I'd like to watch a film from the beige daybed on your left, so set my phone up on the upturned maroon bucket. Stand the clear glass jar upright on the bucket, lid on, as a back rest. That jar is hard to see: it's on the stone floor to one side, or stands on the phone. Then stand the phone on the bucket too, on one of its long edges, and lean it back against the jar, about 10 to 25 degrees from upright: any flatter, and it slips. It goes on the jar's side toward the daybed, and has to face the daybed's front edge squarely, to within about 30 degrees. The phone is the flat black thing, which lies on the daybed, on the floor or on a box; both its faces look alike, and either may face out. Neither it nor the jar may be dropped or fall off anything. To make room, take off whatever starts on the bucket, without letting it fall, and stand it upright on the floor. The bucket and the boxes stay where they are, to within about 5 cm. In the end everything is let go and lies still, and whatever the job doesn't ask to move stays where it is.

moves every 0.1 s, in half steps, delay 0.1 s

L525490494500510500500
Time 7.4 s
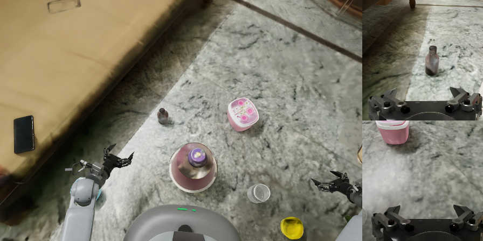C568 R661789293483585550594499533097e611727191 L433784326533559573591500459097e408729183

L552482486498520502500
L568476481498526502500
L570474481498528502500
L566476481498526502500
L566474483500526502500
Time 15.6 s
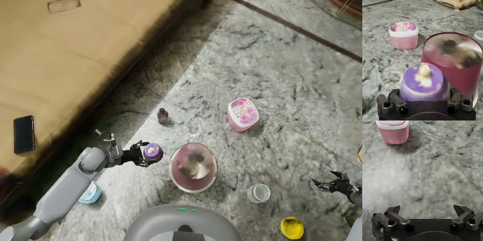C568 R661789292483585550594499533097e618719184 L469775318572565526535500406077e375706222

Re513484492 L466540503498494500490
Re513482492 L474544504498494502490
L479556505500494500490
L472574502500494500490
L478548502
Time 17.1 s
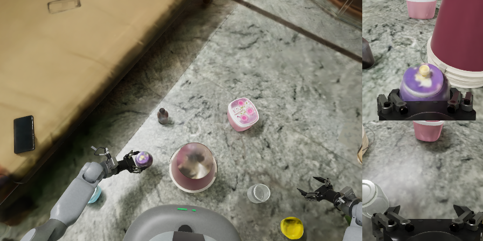C568 R644798284470583547584501554097e617716175 L453815320567565536547500412077e386720220

R432534468503480506500 L480570499498492500490
R452526477501486504500e502490486 L484550501
R452524479501486504500e506486489 L486538502
R447526474503480504500 L488534504
R438532469503478504500 L490542500500498500490
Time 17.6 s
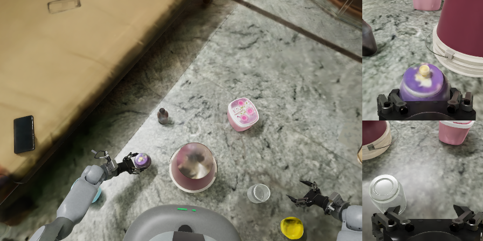C568 R630804278460581543574501567097e616716172 L450827320566565537550499413077e392725222

R454526477501486504500 L492532499e521518503
R456524479501488504500 L494528501
R456522481503486504500 L497524505
R456524477501486504500e505492493 L494524501
R465518481500490502500e510488496 L496522499
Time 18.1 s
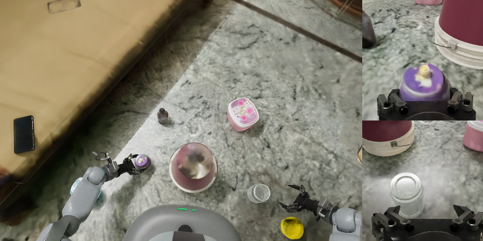C568 R620809274453579539566502575097e614717171 L449833320566565538550500414077e396728224

R475516484500490502500 L498518500
R482508491500494502500 L500510500
R487508494500496502500 L500510500
R487506494 L500512500
R487508494500496500500 L500514500
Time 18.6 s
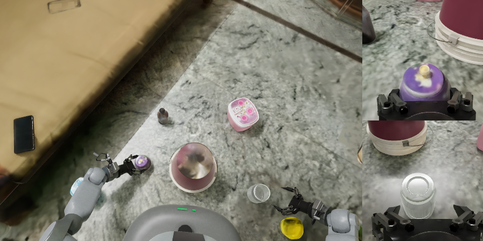C568 R615812271450579536561502580097e615716170 L449837320566565538551499414077e398730226

R487508494 L498514500
R485506494500496502500 L498514500
R485506494e508490501 L500514500
R489506494500498502500e510490500 L500510500
R497504494 L500504500500498500520
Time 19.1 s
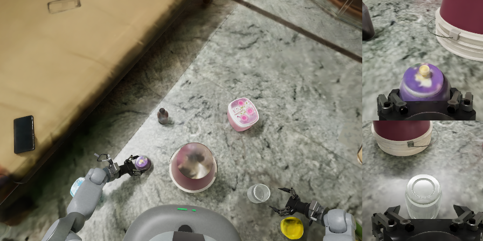C568 R611814269448578534558503581097e615715170 L449840320566565538551499414077e400731227

L500500500500498500520
L500500500500498500518
L498502498500500500506
hold
hold
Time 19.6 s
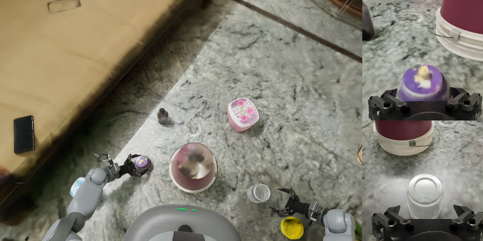C568 R611814269448578534558503581097e616715170 L449840320565565538551500414096e400731227

hold
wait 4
R485522508
R470546517
R459552523
R461550520
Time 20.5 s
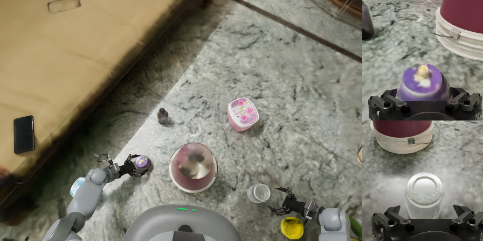C568 R609819271449579534558502581097e614718172 L449840320566565538551500414096e400731227

R465544522
R465542522
R469538519
R470534517
R482520511
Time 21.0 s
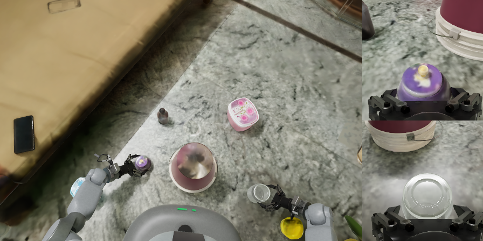C568 R601830276449579534558503581097e610724177 L449840320566565538551500414096e400731227

R491506508
R499500504500498500460
R499498504500498500460
R498498502500500500460
R498498502500500500460
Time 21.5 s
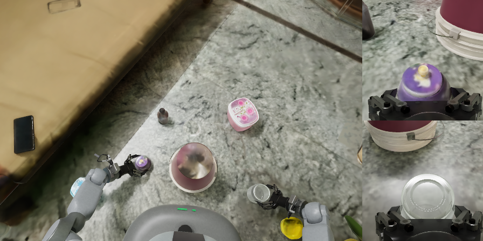C568 R600832277448578534558503582090e609725179 L449840320566565538551500414096e400731227

R498498502500500500460
R500472502
R500444502
R501414508
R504402512
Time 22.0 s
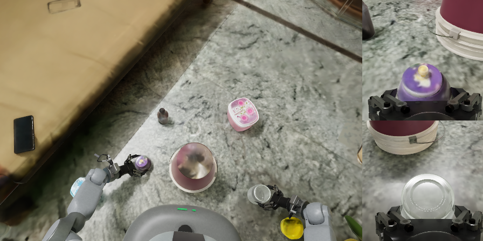C568 R599824275448579533558505581090e611722175 L449840320566565538551500414096e400731227

R502418510
R503440508
R501468506
R501486506
R501494504
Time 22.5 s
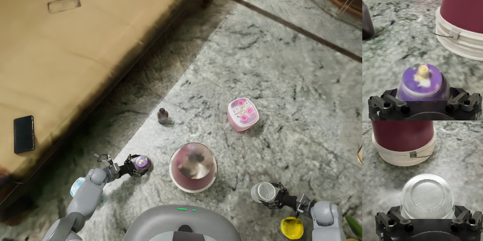C568 R600812276448579533558503582090e614718171 L449840320566565538551500414096e400731227

R501494504
R501494504
R501494504
R500496502
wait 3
R481476507500494500490 L480480489
R463452512500486500490 L460462476
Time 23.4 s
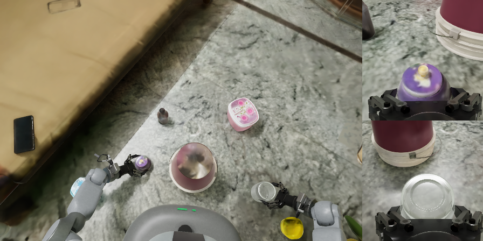C568 R599811276448579533557504582090e615717172 L449839320566564538551499414096e398729225

R442424519502478500490 L440448465
R435412523502476500490 L441440463
R427402526502474500490 L441428471500492500500
R429404524502474500490 L440422479500486500500
R429404524502474500490e548458545 L443410485500480500500
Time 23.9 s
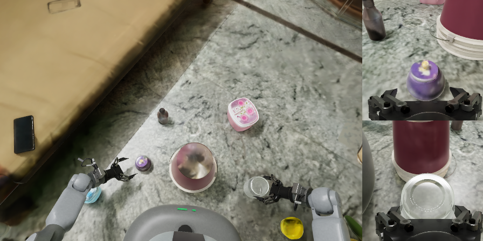C568 R583790281442578522539504592090e621713177 L432823312563565542556499417096e384717214

R429406522502474500490e551452553 L442402493500474500500
R432412519501472496490 L444398495502472500500
R428414518500472498490 L444398493502474500500
R419420523500472500490e525482579 L442400491500474500500
R413426526502472500490e521484590 L442398495500472502500e483430432
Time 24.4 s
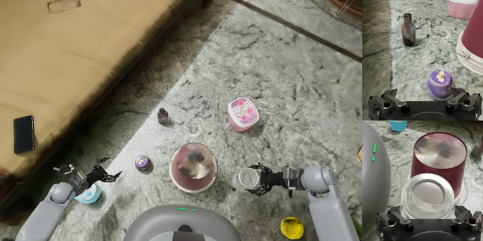C568 R567769286438578510520503598090e628707190 L417802310552565555574499433096e373700200

R422450519500476498490 L453414495500478502500e498452436
R428468516500480500490 L463426498502482500500
R428476518500482502490e493506572 L461434498502482500500
R449482512500488502490e504486552 L475456496500488500500
R454492514498490498490 L475456498500488500500
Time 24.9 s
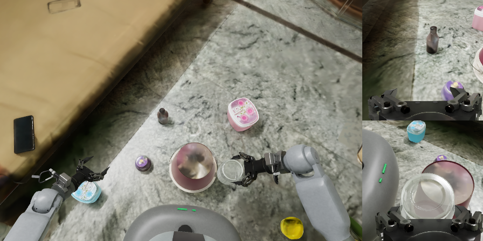C568 R548756292437578499500502600090e628707211 L406782309540565564585499448096e372687185

R444498515498486498490 L465446497500482500500
R423490523500482502490e478508578 L459438496500480500500
R446494515500488502490e495488556 L475456498500488500500
R450502514500490500490 L474456500502488502500
R442506517498488498490 L465448496500484502500
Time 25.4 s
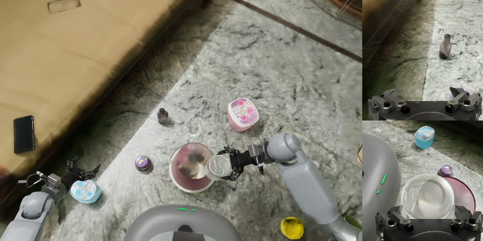C568 R537755295439578492490502599090e626707223 L399771309532565569591499459096e375684178

R423500523498484500490e468500580 L459438496500482500500
R444500515500488502490e485484559 L474454500500488500500
R459508511500492500490 L471456499500488502500
R459514511498492498490 L465448496500484502500
R446510517500490500490e475490557 L459436496502482500500
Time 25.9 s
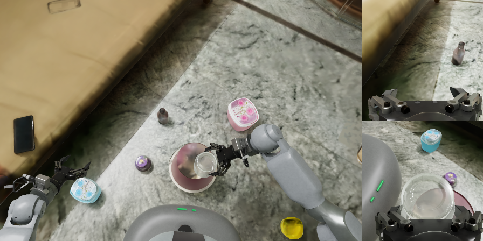C568 R524756298440579486480503598090e621706236 L390759308522565572596499471096e378682170

R461506512500492500490e489476544 L475456498500488500500
R483520507 L471458497500488502500
R489532506500498498490 L465448496500484500500
R485534506500496500490e497488519 L455438495500480502500
R488524502e503476518 L471456499500488502500e497466492
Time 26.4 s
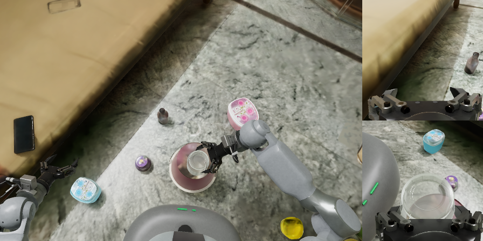C568 R517760300440578483475502597090e618704243 L382746307512565575599498485096e382681165

R500524502 L471460499500488502500e491454495
R504526501 L459456494498484502500
R503528504 L450444494500480502500
R500522502e505484507 L467460495500486500500e497464494
R498510502e508476511 L463466498500488500500e490452500
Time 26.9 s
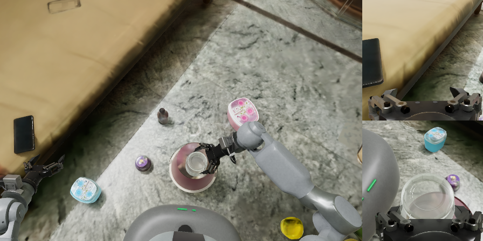C568 R516765301440578482474502597090e619702245 L373734306501565576600498500096e383676162

R502504502 L446468494498484502500
R505504503 L432462493500478502500
L457474495500486502500e494464499
R501500504 L457486497500488502500e489448506
R501500504e506478509 L452498493498488502500
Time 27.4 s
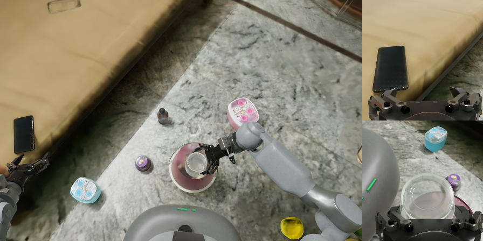C568 R516766300441578482474503596090e620699246 L362727306491565576599498513096e382669162

Re508474511 L450498494498488502500
R504502501 L461498496498490500500e489462510
L469498497500492500500e488450512
L477502496
L481502495498496500500
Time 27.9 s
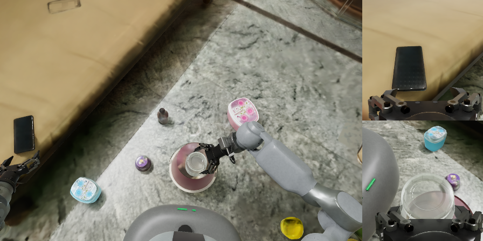C568 R516766301441579482474503597090e620697247 L353726305485565575598498521096e380660163

L484498499e495478507
Re505480507 L484500499498496502500e495474509
Re506478509 L483502497
R504502499 L486500498500496500500
L484500499
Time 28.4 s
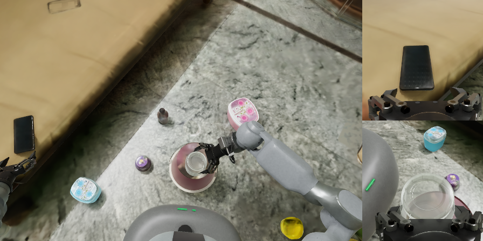C568 R516766301441579482474502597090e621694248 L349727304482565574597499524096e379657165

L490500500
R500500500500500500514 L496498501
R498500500500500500508
R500498502500500500507
hold
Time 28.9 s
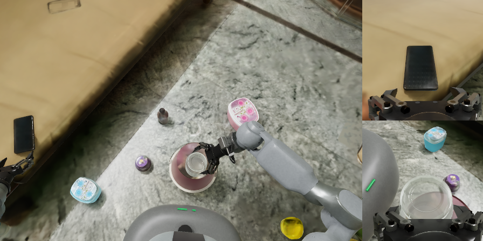C568 R516766301441578482474502597095e621694248 L347727304482565574597499525096e379657165

hold
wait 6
L499506504
L495510509
L493510509
L493508507
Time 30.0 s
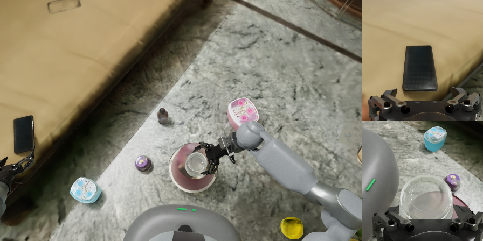C568 R516766301441579482474503597096e621694248 L347727305482565574597499525096e378657166

L493508507
L493508507
L493510509
L493510509
L493510507
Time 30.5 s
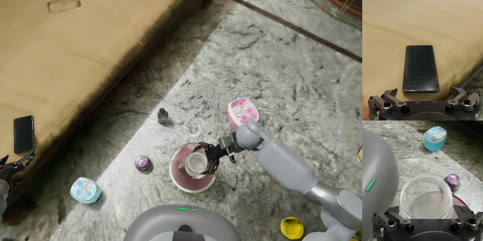C568 R516766301441579482474503597096e621694248 L346730307482565574597499525096e376658168

L491508508
L491510509
L493508509
L493510507
L493510509
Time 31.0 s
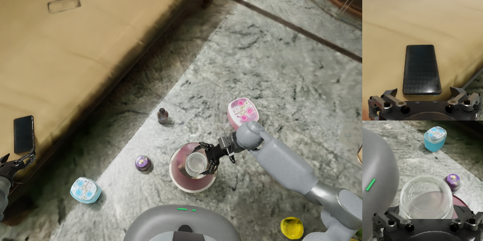C568 R516766301441579482474503597096e621694248 L345732310482565574597499525096e374659171

L493510507
L495506507
L495506505
L495504505
L495506505
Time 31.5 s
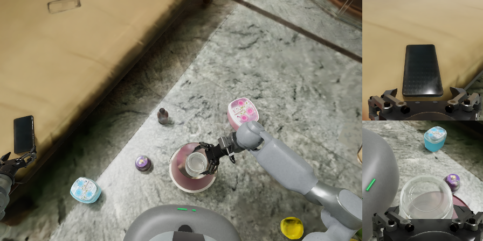C568 R516766301441579482474503597096e621694248 L344734311482565573597499525096e373659173

L497506507
L497506505
L495504505
L495504505
L497504507
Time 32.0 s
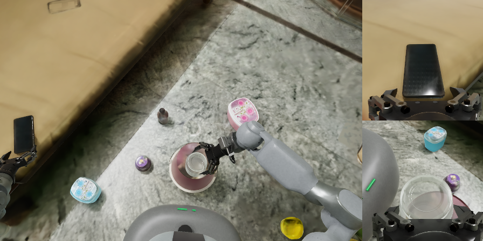C568 R516766301441579482474503597096e621694248 L344735313482565573597499525096e372660174

L497506505
L497506505
L497506505
L497504507
L497504505
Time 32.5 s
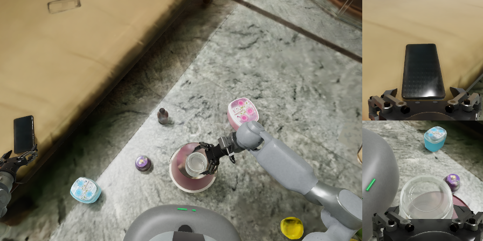C568 R516766301441579482474503597096e621694248 L344736314482565573597499525096e372660176

L495504505
L495506505
L497506507
L497506505
L497506505
